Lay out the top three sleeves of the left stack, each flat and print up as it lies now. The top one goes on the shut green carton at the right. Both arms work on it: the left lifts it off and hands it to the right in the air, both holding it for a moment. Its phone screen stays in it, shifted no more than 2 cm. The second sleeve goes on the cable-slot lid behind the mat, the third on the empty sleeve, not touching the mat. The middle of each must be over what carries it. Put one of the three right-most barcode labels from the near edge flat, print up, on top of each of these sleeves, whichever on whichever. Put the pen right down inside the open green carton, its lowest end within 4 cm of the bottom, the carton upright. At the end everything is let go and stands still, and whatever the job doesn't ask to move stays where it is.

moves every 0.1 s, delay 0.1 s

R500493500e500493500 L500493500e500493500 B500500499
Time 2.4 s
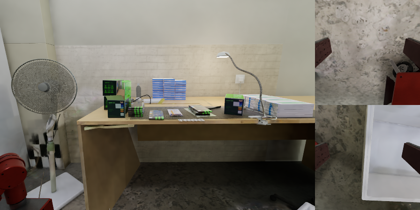C511 R607626324495598521581491558094e647604296 L403636344500600501600500499094e384610306 E500512

R499487500e500487500 L499486499e499486500
R499485500e499484497 L499484500e500483497
R500485500e498485492 L498484500e501481494
R500482499e498483492 L498483499e501479494
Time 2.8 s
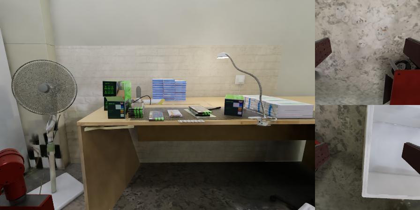C511 R607621324495598521581491558094e647599297 L403631344500600501600500498094e384606307 E500512

R499482499e498482494 L499483499e501480495
R499483500e499482496 L499482499e501480497
R500484500e498484493 L498483500e501480495
R499483500e498483493 L498482500e501479495
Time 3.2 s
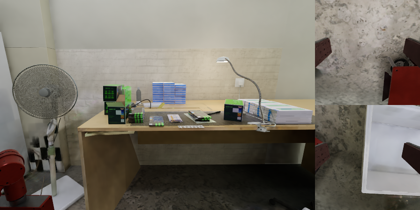C513 R602625320496598521581491558094e642603293 L398635341500600501600500498094e379610304 E500512

R499483500e499482495 L499482499e501480496
R500484500e498484493 L499483499e501480494
R500483499e498483493 L499482499e501479495
R499483499e499482495 L498483500e501480496
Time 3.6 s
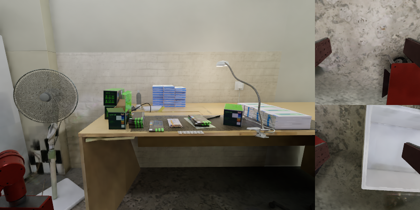C512 R603623320495598521581491557094e643602293 L399633341501600501600499498094e380608304 E500512

R499484500e498483493 L498484500e501480494
R499483500e498483493 L499482499e501479494
R499482500e498482494 L499482499e501479496
R499483500e497484492 L499483500e502480494
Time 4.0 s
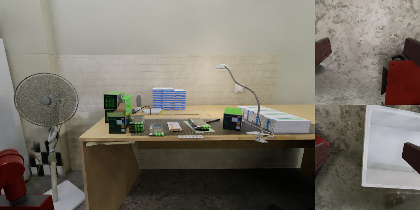C512 R604622319496598521582491557094e644601292 L401632342501600501600499497094e381608305 E500512

R499483499e498483492 L498482500e502478494
R500483499e499483493 L498483499e501480495
R500483500e499483495 L499483499e500480496
R499484500e498484493 L499483500e501480495
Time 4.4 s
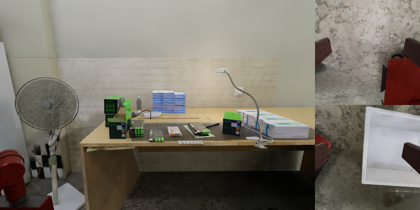C512 R600625323495598521581491558094e640603297 L396635344501600501600499498094e377610307 E500512

R499483499e498483493 L498482499e501479495
R499483500e498483495 L498483499e501480496
R499484500e498484492 L499484499e502480494
R500482499e498482492 L499482499e501478494
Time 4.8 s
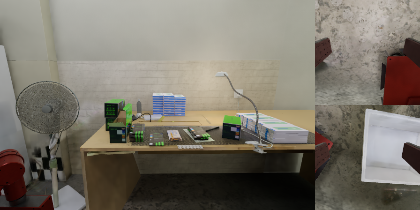C512 R602622320496598521581491557094e642601294 L398632341500600501600500498094e379608304 E500512

R500482500e498483494 L499482499e501479495
R499483500e499483496 L499482500e501480497
R499484500e499484493 L498484500e501480495
R499483499e498483493 L498482499e501479495
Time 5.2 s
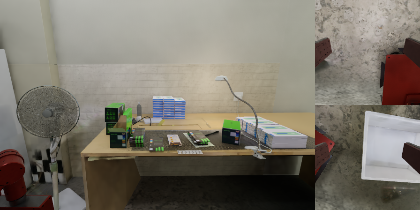C512 R604622319496598521582491557094e643601292 L399632341500600501600500498094e380607304 E500512

R499483500e499483495 L499482499e501480497
R500484500e498484493 L499483500e501480495
R500483499e498483493 L499482500e501479495
R499483500e499482495 L498483499e501480496
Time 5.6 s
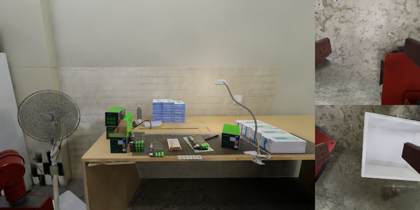C511 R602620317495598521581491558094e643599290 L399630338501600501600500498094e379605301 E500512

R499484500e498484493 L498484499e501480494
R500483499e498483492 L499482500e501478494
R499483500e498482494 L499482500e501479496
R499482500e499482496 L499482499e501480497
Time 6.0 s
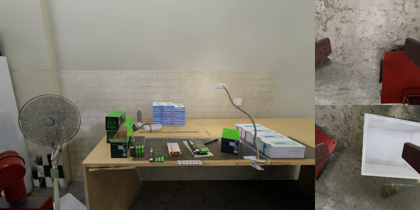C511 R606624319495598521581491558094e647603292 L402634338501600501600499499094e383609301 E500512

R500484500e498484494 L498483499e501481495
R499483499e498483493 L498482499e501479495
R499484500e498484491 L499484500e501480493
R500483500e498482491 L499483499e502478493
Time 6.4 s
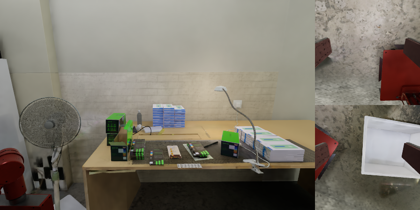C512 R603623322496598521581491558094e644601296 L400633343501600501600500498094e380608307 E500512

R500483499e498483493 L498482499e501479494
R499482499e498482495 L498482499e501480496
R499483500e497483493 L499483500e501480494
R499483500e498483492 L499482500e501478494
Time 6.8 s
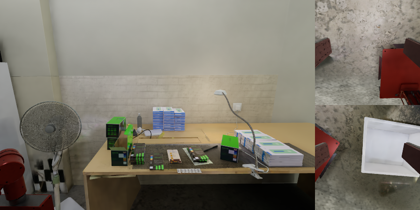C511 R606622320495598521581491558094e646600293 L402632340501600501600500498094e383607303 E500512

R499483500e499483494 L499482499e501480495
R499483499e499483496 L499483499e501481497
R500484500e498484493 L498484500e501481495
R500483500e498483493 L498482500e501479495
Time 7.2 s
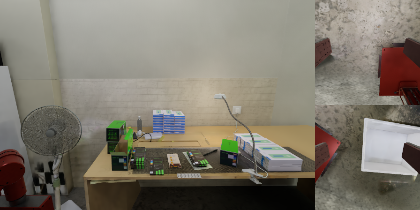C512 R605621319496598521581491557094e645600292 L400631341500600501600500498094e382606304 E500512

R499483500e499482495 L499482499e500480496
R499484500e498484493 L499483499e501480495
R500482499e498483493 L498482499e501479495
R500483499e499482494 L498483499e501480496
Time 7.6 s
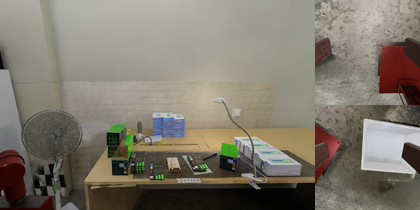C512 R600621321495598521581491557094e640600294 L396631343501600501600499498094e377606306 E500512

R499484500e498484492 L499483500e501480494
R499483500e498483493 L499482500e501478495
R499483500e498483494 L499483499e501480495
R500483499e499483496 L499482499e501481497
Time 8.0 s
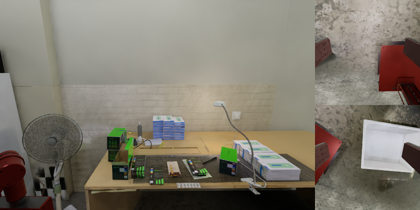C511 R604622323496598521581491558094e644601295 L400632343500600501600500498094e381607306 E500512

R499490500e498490493 L498489500e501486495
R499495500e498495494 L498495500e501492495
R500499500e498499494 Le501497495
Re498500493 Le501497495
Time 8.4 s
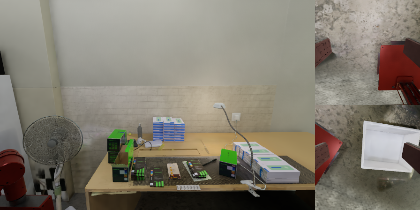C512 R603625322495598521581491558094e644604296 L399635343500600502600500498094e381610306 E500517

Re498500493 Le501497495
Re498500493 Le501497495
Re498500493 Le501497495
Re498500494 Le501497495
Re498500494 Le501497495
Re498499494 Le501497495
E500667
E500667
E500619
E500549
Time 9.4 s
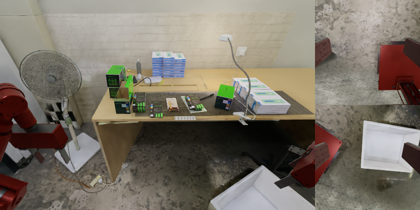C535 R602619319495598521581491558094e642597293 L398629340500600502600500498094e379604303 E500538

E500510
hold
hold
R500493500e500493500 L500493500e500493500
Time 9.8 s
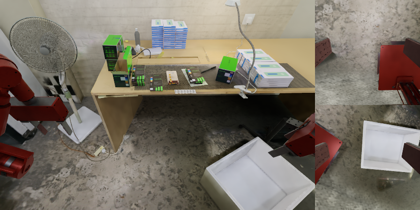C545 R605619314496598521581491558094e645597288 L401629336500600502600500498094e382603299 E500545

R499486500e500486500 L500486500e500486500
R500483500e499483498 L500483500e501482498
R500483500e498483493 L500483500e502480495
R500484500e498484494 L500484500e502481495
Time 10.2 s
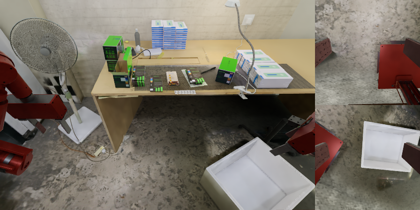C545 R605615314496598521581491558094e646594289 L401624336500600501600500498094e382601300 E500545

R500491500e498491495 L500491500e501489496
R500497500e498498494 L500498500e501495495
Re498500493 Le502496494
Re498500493 Le502496494
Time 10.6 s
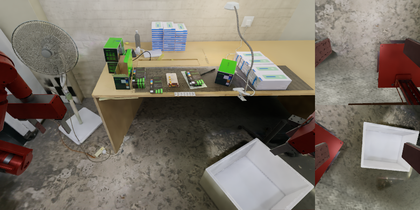C545 R602614313495598521581491558094e643593289 L398625335500600501600500498094e379600300 E500545

Re498500492 Le502496494
Re498500492 Le502496494
Re498500492 Le502496494
Re498500492 Le502496494
Re498500492 Le502496494
B505500500
B510500500
B515499501
B518499501
B518499501
B518498501
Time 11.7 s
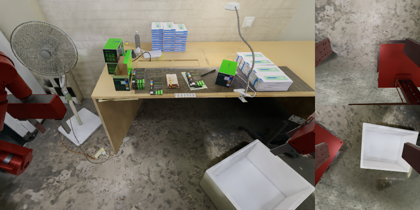C545 R604613317495598521580491559094e645591293 L400623336500600501600500499094e381599300 E500545

B518498502
B518498501
B518498501
B518498502
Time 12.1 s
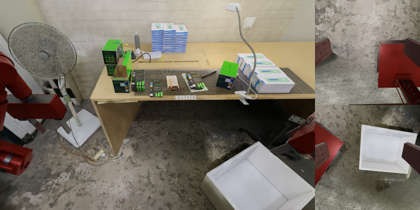C545 R605610317495598521581491558094e646589293 L401621337500600501600500499094e382596301 E500545

B518497502
B518497502
B518497501
B518498501
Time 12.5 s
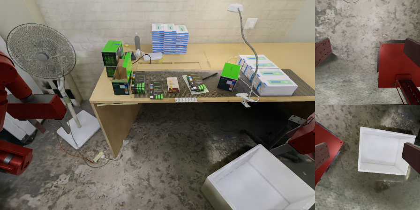C545 R602613316495598521581491559094e643592292 L398623336500600501600500499094e379599300 E500545

B518498502
B518498502
B518498502
B518498502
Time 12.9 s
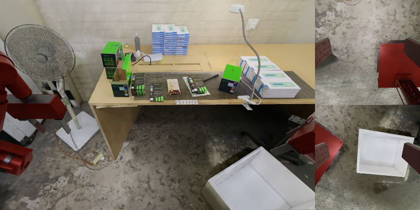C545 R602613319495598521581491558094e643592294 L398624339500600501600500499094e379599303 E500545

B518498501
B518498501
B518497502
B518497502
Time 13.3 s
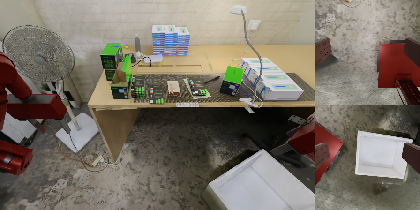C545 R601612312496598521581491558094e641590286 L397622334500600501600500498094e377598298 E500545

B518497502
B518498502
B518498501
B518498501
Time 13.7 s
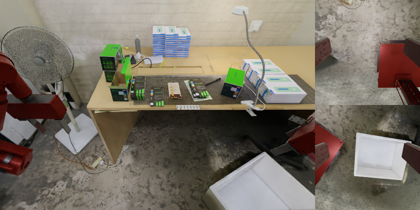C545 R604612314496598521581491558094e644590289 L400622336500600501600500498094e380598300 E500545

B518498501
B518498502
B518498502
B518497502
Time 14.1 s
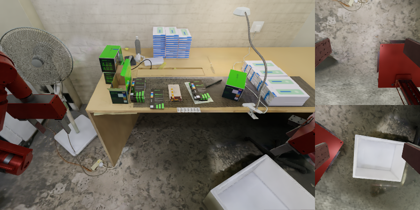C545 R602613315495598521581491558094e643592290 L399624337500600501600500498094e379599301 E500545

B518497502
B518497502
B518498501
B518498501
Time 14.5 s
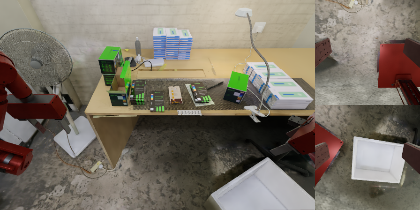C545 R604614318495598521581491559094e645592293 L400624338500600501600500499094e381600302 E500545

B518498501
B518498502
B518498502
B518498502
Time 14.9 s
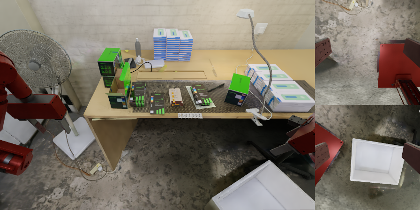C545 R605612317495598521580491559094e646590293 L401622336500600501600500499094e382598300 E500545

B518497502
B518497502
B518497501
B518498501
